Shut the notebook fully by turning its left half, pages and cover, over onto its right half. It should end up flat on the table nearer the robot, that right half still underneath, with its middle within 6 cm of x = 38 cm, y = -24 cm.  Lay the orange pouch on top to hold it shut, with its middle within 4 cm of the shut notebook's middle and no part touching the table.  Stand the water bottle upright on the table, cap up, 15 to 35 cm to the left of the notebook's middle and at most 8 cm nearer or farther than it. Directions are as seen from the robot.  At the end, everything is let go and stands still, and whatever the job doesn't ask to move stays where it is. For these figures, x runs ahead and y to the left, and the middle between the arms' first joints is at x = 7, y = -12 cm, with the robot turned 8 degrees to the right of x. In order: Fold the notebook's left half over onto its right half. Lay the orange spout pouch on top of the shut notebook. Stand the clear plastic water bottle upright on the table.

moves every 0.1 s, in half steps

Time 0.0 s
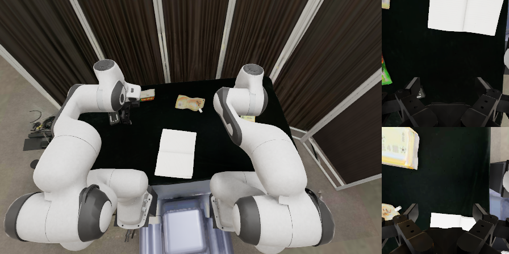C562 R554714375498600500498500400085e553629257 L430713378502600500502500400085e428629260

L507518491493488493500
L512534479485474486500
L520552470478464481500
L520562464472458477500
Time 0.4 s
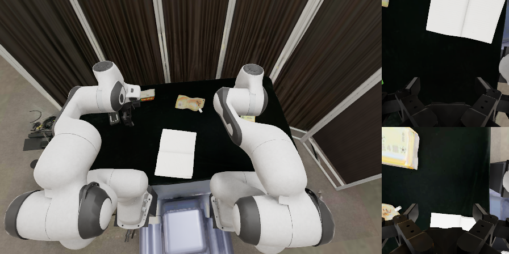C562 R554714375498600500498500400085e553629257 L431717376508600496512495401085e428628262

L522566462471456476494
L523566460471456476494
L523564460471456476494
L525562461471456474500
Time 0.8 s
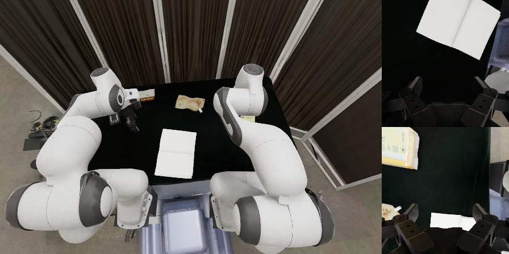C562 R554714375498600500498500400085e553629257 L434726372521597486531480407078e428626267

L525562461471454474500
L525562461471454474500
L524562463471454476495
L524562465471454476495
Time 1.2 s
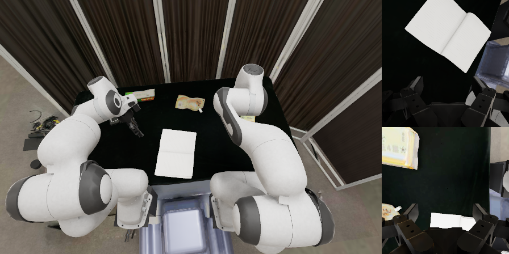C562 R554714375498600500498500400085e553629257 L438734366536591479547463420074e427624272

L524562467471454476495
L524562469472454477500
L524564471472454477500
L522566470474454479500
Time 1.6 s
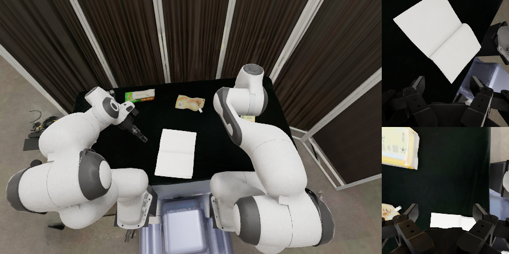C562 R554714375498600500498500400085e553629257 L441742361552582477557447437071e426622278

L522566470474454479500
L522566470474454479500
L520566470472454479493
L520568470472454481493
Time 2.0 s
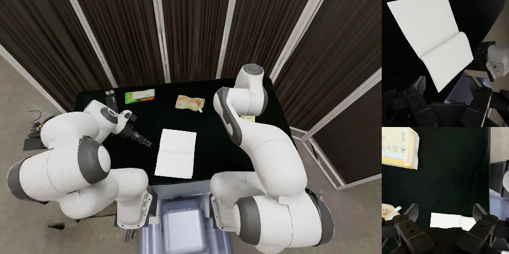C562 R554714375498600500498500400085e553629257 L445750356566572479561433458066e425621286

L517568472472454481494
L517568472472454481500
L520572470474456481500
L520574468478460483500
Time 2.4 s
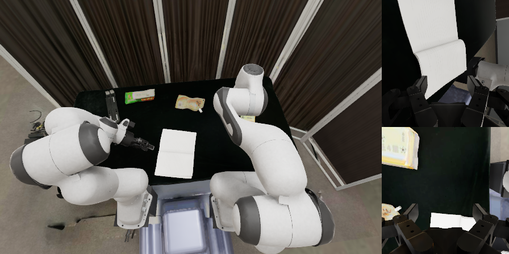C562 R554714375498600500498500400085e553629257 L449758352577562486560422481063e423621297

L524580469483472488500
L524580471489480493500
L521572474493488495500
L521566478494494499500
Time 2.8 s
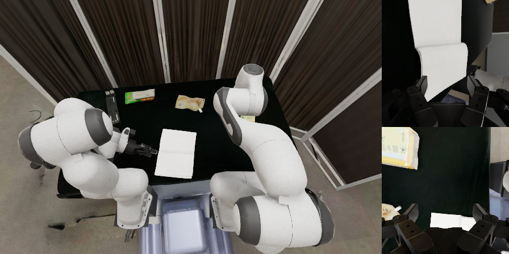C562 R554714375498600500498500400085e553629257 L452767349582557492556418493063e422622309

L518556482
L516548486
L513542489
L511536493
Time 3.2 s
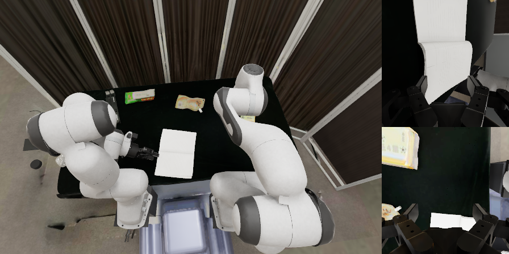C562 R554714375498600500498500400085e553629257 L454772346582556492556417495063e422624318

L511534495
L511532495
L511532495
L509530495
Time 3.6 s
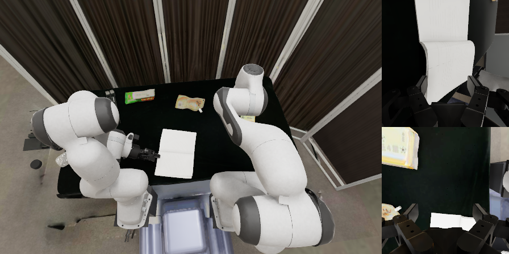C562 R554714375498600500498500400085e553629257 L456775346582556492556417495063e423625322

L507526495
L504522496
L502518498
L502514500
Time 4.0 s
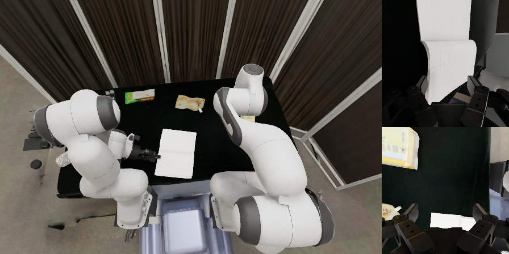C562 R554714375498600500498500400085e553629257 L456776345582556492556417495063e423626324

L502514500
L502514498
L502512498
L502508498
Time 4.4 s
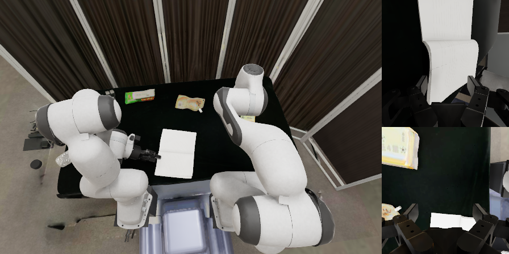C562 R554714375498600500498500400085e553629257 L456778345582557492557418494063e423627325

L500504500
hold
hold
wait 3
L504502498500496500500
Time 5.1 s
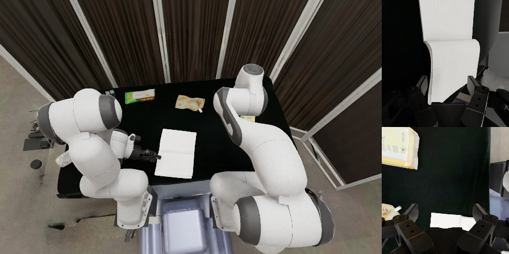C562 R554714375498600500498500400085e553629257 L456778345581558492557418494063e424627326

L508504499500494500500
L517504496500494500500
L525504493
L531502490
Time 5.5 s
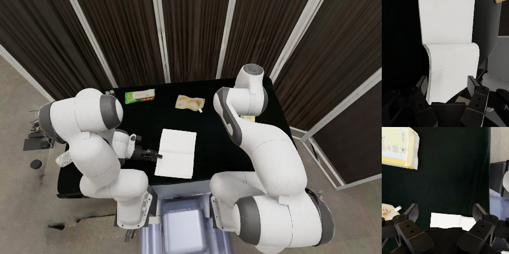C562 R554714375498600500498500400085e553629257 L459779346582557494557418496063e424627327

L534502488
L529496493492494501500
L522488499486488502500
L511480505473478505493
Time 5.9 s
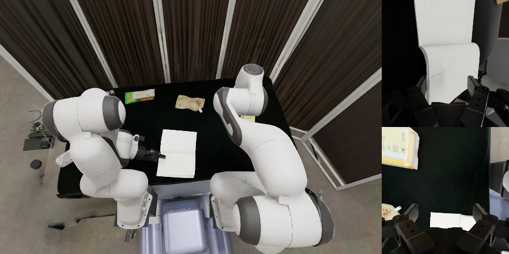C562 R554714375498600500498500400085e553629257 L462779346582558495558418501062e426627326

L507470513467472506493
L504464519463468508493
L503458523461466508500
L502456520461464508495
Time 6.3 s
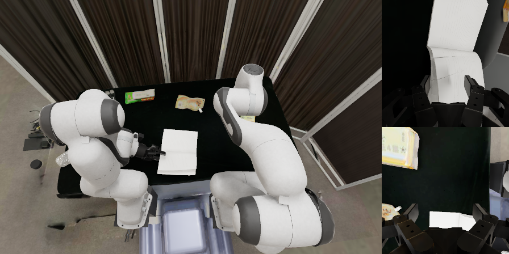C562 R554714375498600500498500400085e553629257 L463777350580559497558423525053e426625322

L502456518459466507500
L500460518459466509500
L500462518459468509500
L498464518459468509495
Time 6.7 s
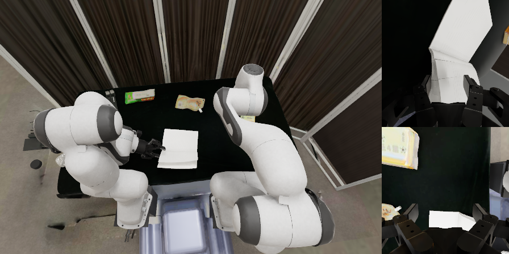C562 R554714375498600500498500400085e553629257 L462773354578562499554432550050e427623316

L498466520459468507495
L495470522459468507494
L493472525459468509500
L493476527459468509500
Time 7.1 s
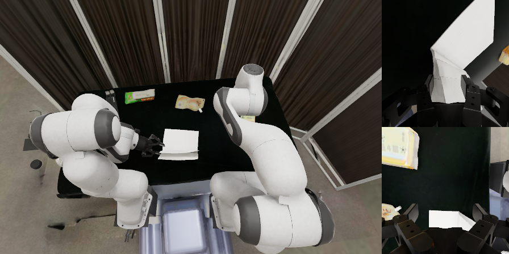C562 R554714375498600500498500400085e553629257 L462770358577564499546446571043e427622312

L493478529459468509500
L495480528459468509495
L495482528457468509495
L501486522457468509494
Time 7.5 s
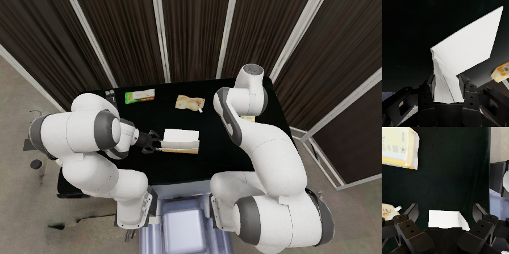C562 R554714375498600500498500400085e553629257 L461769363575567499534464587038e427622311

L504488519457468509500
L508490515459468509500
L511492511459468509500
L507494507469478508500
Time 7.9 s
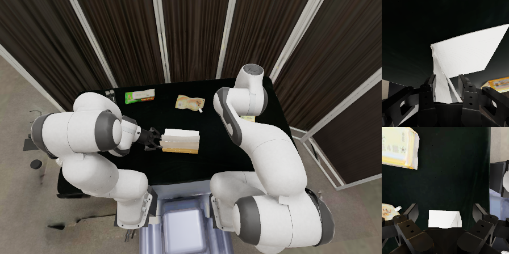C562 R554714375498600500498500400085e553629257 L463768366573569497519483597036e428622311

L507494507475482507494
L507494507477484505494
L507494509477484505500
L509496511477484505500
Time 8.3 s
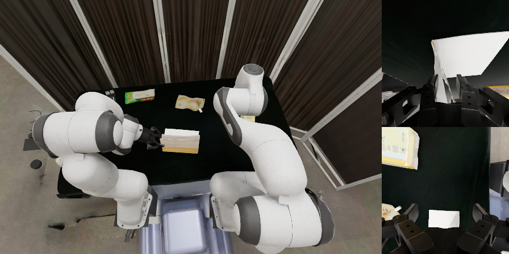C562 R554714375498600500498500400085e553629257 L464767367572569497511493599030e428622311

L505496507481488506470
L502498504487494505470
L498500500492496503473
L496500498494498503482
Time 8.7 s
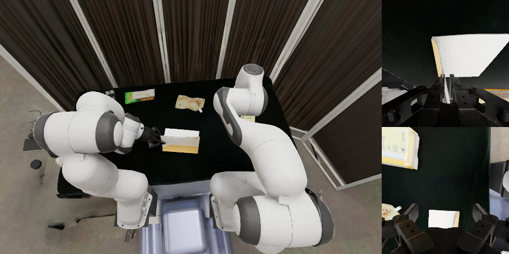C562 R554714375498600500498500400085e553629257 L465767368572570496507498600007e429622311

L496500498494500503491
L496500498496500504500
hold
hold
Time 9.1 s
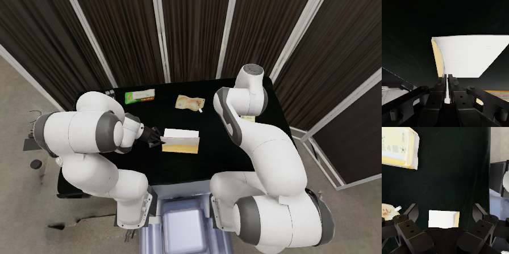C562 R554714375498600500498500400085e553629257 L465767368571570495507500600004e429622311

hold
hold
hold
hold
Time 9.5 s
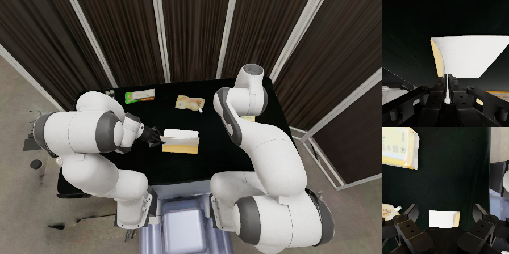C562 R554714375498600500498500400085e553629257 L465767368571571495507500600004e429622311

hold
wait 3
L530500499500504500496
L558500501500508500496
L584500502500512500496
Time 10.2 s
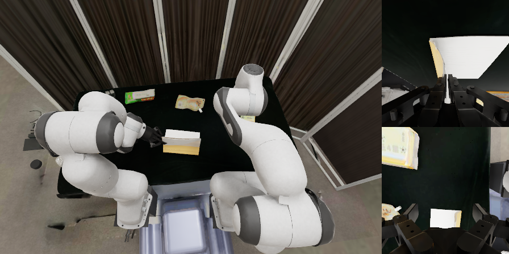C562 R554714375498600500498500400085e553629257 L469767367569572492511500599004e430622311

L594498507500508498496
L591500511498506496496
L573502512
L557504515
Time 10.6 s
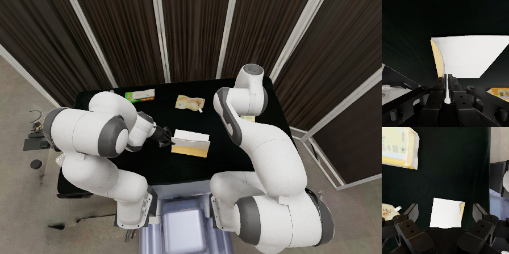C562 R554714375498600500498500400085e553629257 L481767366568572488517500599004e433622311

L544506523494490497514
L537506528488484497500
L532506540480474498516
L529506548472466499507
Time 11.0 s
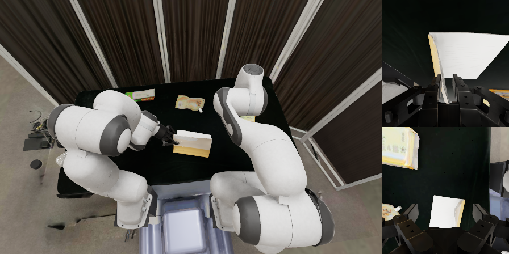C562 R554714375498600500498500400085e553629257 L485766369568572488510506599019e435623313

L522512553466460500508
L518516552464458502506
L512524550464458502508
L507528547462460502500
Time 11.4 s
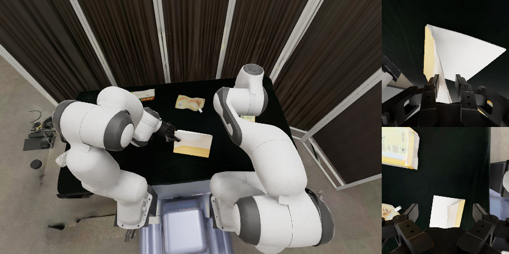C562 R554714375498600500498500400085e553629257 L486767375568572489491523597027e436624318

L503532545462460502500
L497534544462460500500
L494528536472470499500
L492528533474472499500
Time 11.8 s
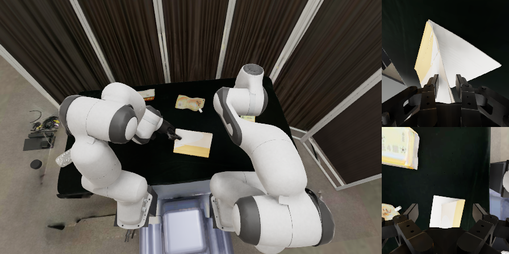C562 R554714375498600500498500400085e553629257 L487771378568572489475538589028e437626324

L492526531476472499500
L492524531476472499500
L493518527484480498500
L491518525484480496500
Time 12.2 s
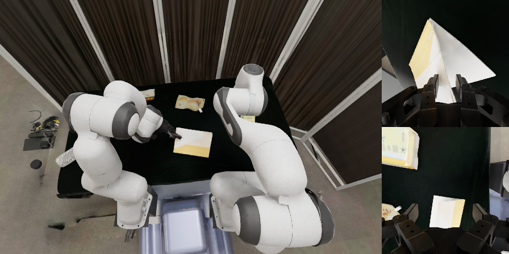C562 R554714375498600500498500400085e553629257 L486773380568572489465546582028e437628327

L491520525484478496500
L491522525480476498500
L491522527480476498500
L493516523486482496500
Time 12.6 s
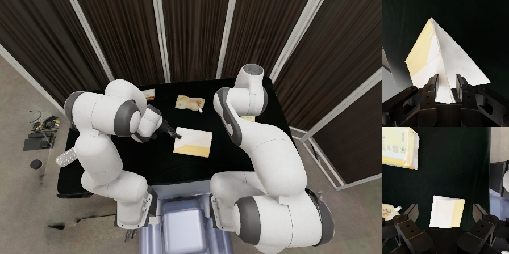C562 R554714375498600500498500400085e553629257 L485775382568572488458552575028e438629329

L495512522493488495500
L496508518496492496500
L496506518497492494500
L496506516499494494500
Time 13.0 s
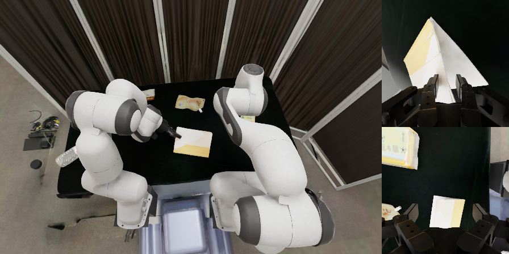C562 R554714375498600500498500400085e553629257 L485776382568572488456553573028e438630331

L496504516499494494500
L498504514499494494500
L501502510499496494500
L504500504
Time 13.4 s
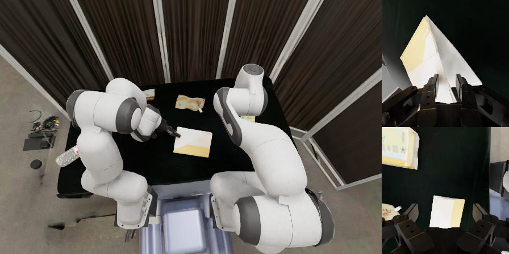C562 R554714375498600500498500400085e553629257 L484777384569572490454554571028e438630332

L506498501
L504496498
L502496498
L500496498
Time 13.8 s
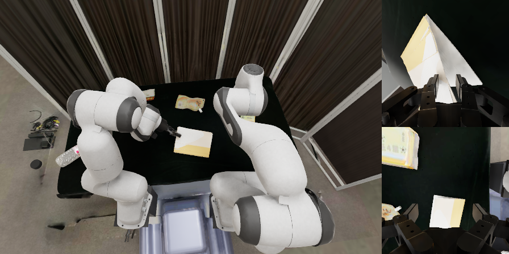C562 R554714375498600500498500400085e553629257 L485777384570570490456555571028e438631333

hold
hold
L471498503
L443498505
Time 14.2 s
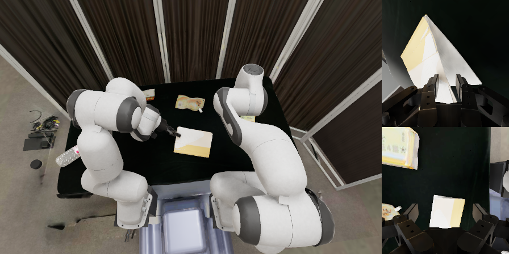C562 R554714375498600500498500400085e553629257 L484777385571570490456555571028e437631333

L421492503502502500500
L408484497504506500500
L424462475508514501500
L443438455514520500500
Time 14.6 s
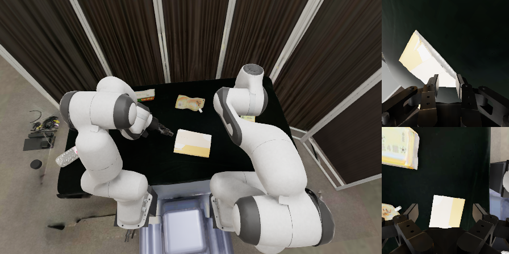C562 R554714375498600500498500400085e553629257 L472776386571570491458553574028e433630332

L462426443518520500500
R490510521500510500492 L463416439518520504500
R477522540500518500492 L453412438517520508500
R472528549500522500495 L452420444515516510500
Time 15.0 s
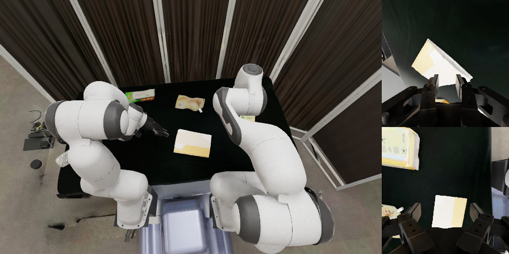C562 R553715377498600501494501400077e553628259 L466766381570571489466546582028e430625320

R465534560498524500493 L436432462510508515515
R464538568498528500493 L422446475504502521515
R464536568498528500495 L419458485499498524512
R466536569496528500492 L412466496497494528515
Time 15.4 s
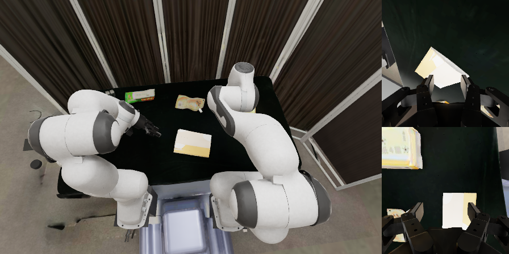C562 R548720384499600501481501402068e552625268 L456759379564576490465540584044e427622308

R466536569496526500492 L409474502494492532511
R468536571498528502495 L405478507492490533509
R475528556498520502500 L429484508495490526500
R475530556498522502492 L426484514497490528511
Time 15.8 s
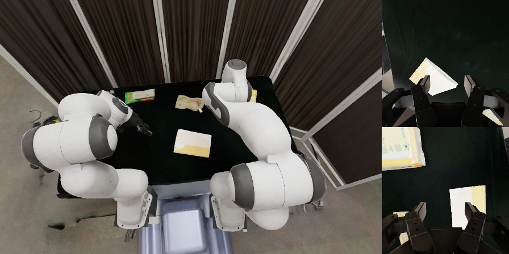C562 R544724392500600500471500404060e551622278 L444756380555583490457538582054e426621303

R473530557498524502492 L420486517497490530511
R468534565500526500495 L405484521496490534511
R474528551500520502500 L427486520497490528500
R473532555498520502493 L424486517499490528511
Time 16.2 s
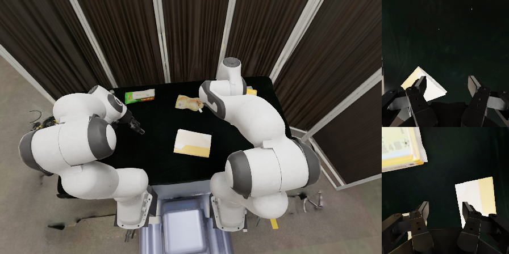C562 R541727398500600500461500408053e550621286 L432755382546588489451536579067e425621301

R473536557498522502493 L418488513499490530511
R470538565500526500493 L406490513498490532509
R468544569500528500500 L398490512498490532509
R466548571500528500500 L394490510498492532508
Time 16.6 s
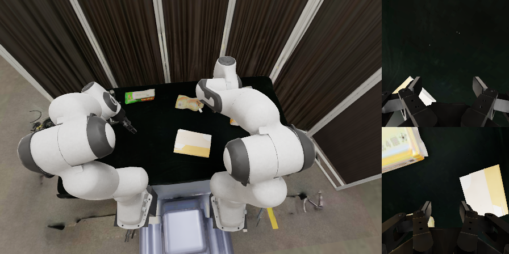C562 R537732404500600500450500413046e550621295 L420754383535593488444531577082e425621301

R470550569498526500500 L396492508500492532506
R472552571498526500500 L397496502501492530500
R472554571498526498500 L397500500501492530500
R474554571500526498500 L398502496501494528500
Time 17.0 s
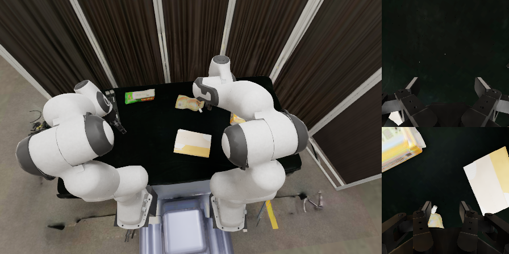C562 R533738412499600500439499420045e550622307 L405753382524596487439525575085e424621301

R472554571500524498500 L398506494501496526500
R470556571500524498500 L398508490501496526500
R470556571500524498500 L397512488501496526500
R468556569500524500500 L397514486503498525500
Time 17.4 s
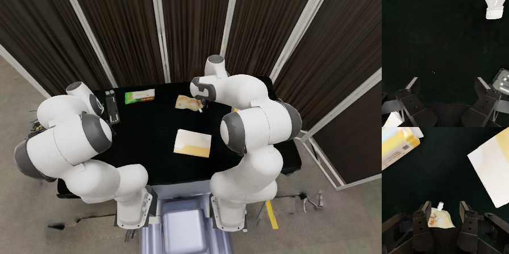C562 R529745420500600500430500428045e550625318 L391754378515598487436520575085e423621301

R466558569500524500500 L399516484503498525500
R464558568500524500500 L399518482503500523500
R471544555500518498500 L429514490502500518500
R472546553502518498500 L429516490502502516500
